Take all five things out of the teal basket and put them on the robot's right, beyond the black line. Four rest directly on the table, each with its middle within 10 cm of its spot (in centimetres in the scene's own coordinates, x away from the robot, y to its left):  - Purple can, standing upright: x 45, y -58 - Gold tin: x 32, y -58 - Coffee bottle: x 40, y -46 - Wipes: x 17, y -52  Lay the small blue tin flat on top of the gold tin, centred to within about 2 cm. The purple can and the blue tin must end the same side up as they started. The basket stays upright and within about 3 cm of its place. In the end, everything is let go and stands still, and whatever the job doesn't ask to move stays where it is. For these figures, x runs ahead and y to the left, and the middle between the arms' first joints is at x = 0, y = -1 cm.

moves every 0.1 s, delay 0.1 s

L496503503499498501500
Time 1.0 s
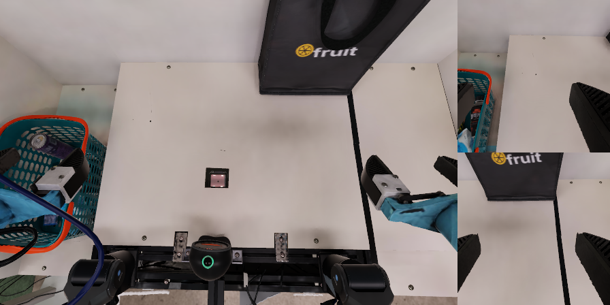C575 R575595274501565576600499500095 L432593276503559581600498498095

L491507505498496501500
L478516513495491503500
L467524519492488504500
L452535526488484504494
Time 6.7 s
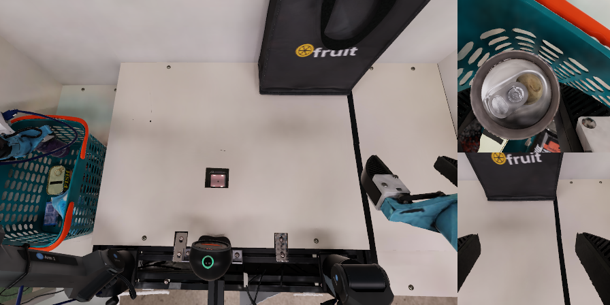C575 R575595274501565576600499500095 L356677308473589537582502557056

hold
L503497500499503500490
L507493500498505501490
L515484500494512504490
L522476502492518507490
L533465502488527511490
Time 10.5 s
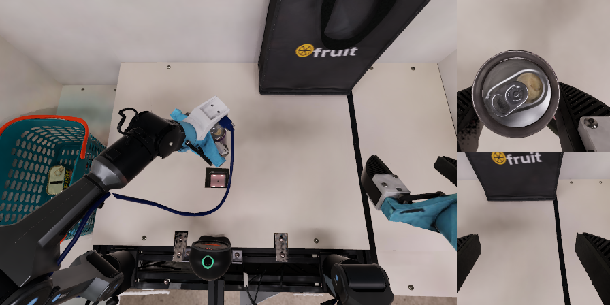C575 R575595274501565576600499500095 L495650302533589532566502425058

L502506500
L501506500
L500505500
L500502500
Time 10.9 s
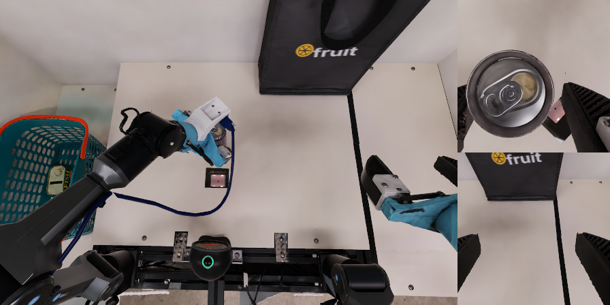C575 R575595274501565576600499500095 L496651302534588531566501425078

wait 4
R495499504501498501500 L499495499
R490499508502495501500 L498489498
R475503514501489502500 L495475496
R461508520499484503500 L493461493
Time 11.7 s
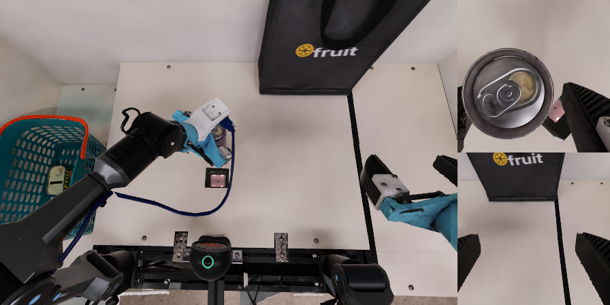C575 R574595275500565576600499500095 L496652302534589531566501425078

R442515526495478504500 L485456490499499500500
R431518529492475504500 L476459488498498501500
R422522528489473501500 L459471487495493502500
R417522525488472499500 L447480487494490502500
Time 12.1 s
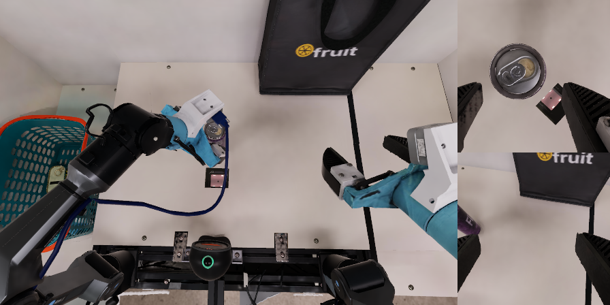C575 R555600282479570569596504526095 L491639299534589530567499425078

R414522521490473496494 L431490488492484502513
R415523519491475494494 L421500488490479502513
R418527518494478492500 L415509487490476502510
R422529518496480492500 L414513486490474502500
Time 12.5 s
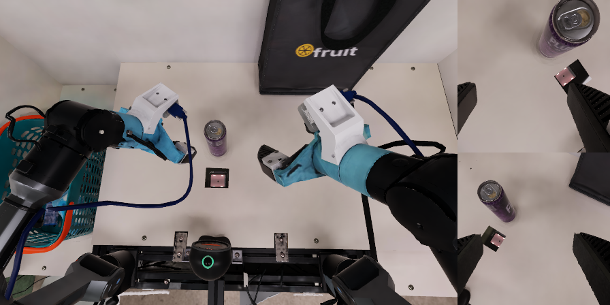C575 R527611289465581548585506553089 L469636297527592529580495441091

R434532518499484493500 L414515485492472502500
R444534518501488494500 L415515484493471502500
R461531517502492496500 L415516482493470502500
R472528516503495498500 L415516480493470502500
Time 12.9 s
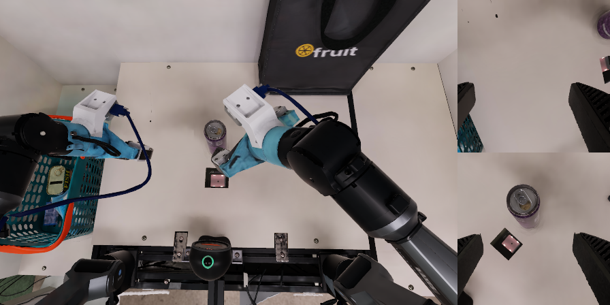C575 R506623293464586537574502567089 L440641294516595528595493471093

R484519513503498499500 L416516476492469502500
R491514510503499500500 L416516472492469502500
R496509506 L418517468491469501500
R498504503 L420520464489469499500
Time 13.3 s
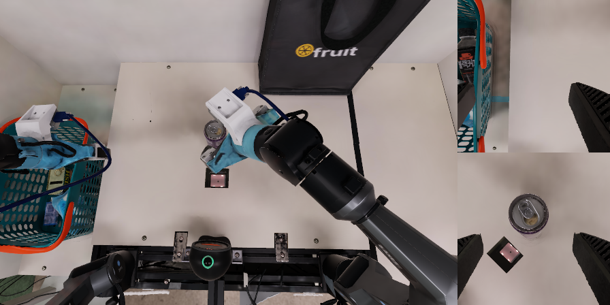C575 R500630297464586537573500569089 L411646288504597526599493508093

R499502502 L424525460488471497500
R499501502 L427527459489473495500
R499501502 L437533457488480494500
R499501502 L446539456487485492500
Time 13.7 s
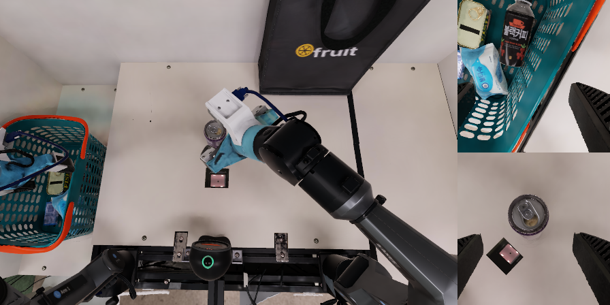C575 R500630297464585538573500569089 L389654277501599516592493539093

R499501502 L458549457487492491500
L465556457488497490500
L476557465490501491500
L484555472493502493500
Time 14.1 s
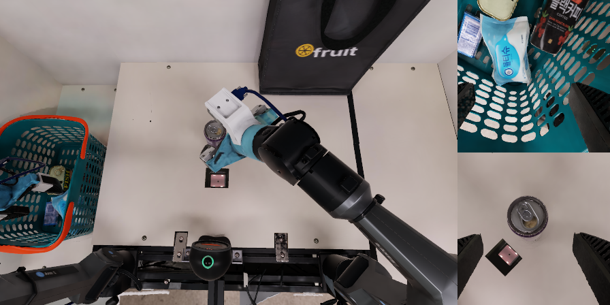C575 R500630298464585538573500569089 L373672262513599501584489554093

L492546483496502496500
L498540489497502498500
L502528493
L504519495
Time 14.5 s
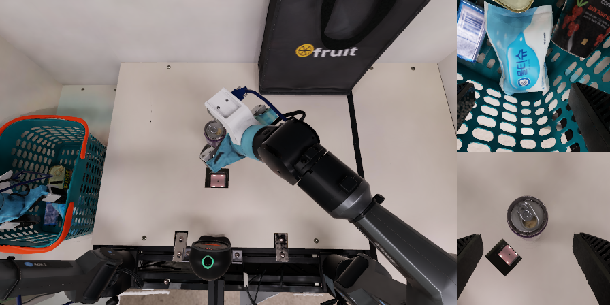C575 R500630298464585538573500569089 L370688257516599497584487553093

L503510496
L502504497
L502502497
L502501497
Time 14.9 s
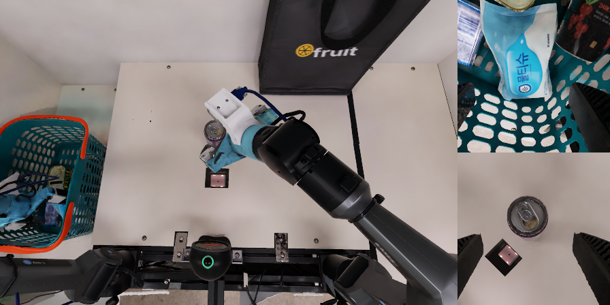C575 R500630298464585538573500569089 L370691257516599497584488553093

L502501496
L502501496
L502500497
L502500498
L502500498
L502500498
